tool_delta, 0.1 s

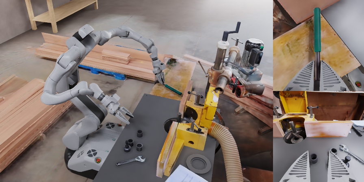R -49 1127 1292, 77 56 -30, -36 0 -93, 61. L 247 1223 1929, 32 93 -18, -76 14 -64, 17. Camera 1288, 0 56 83, 100 0 0

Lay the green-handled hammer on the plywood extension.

R500500500500500500501 L487488516502499495483
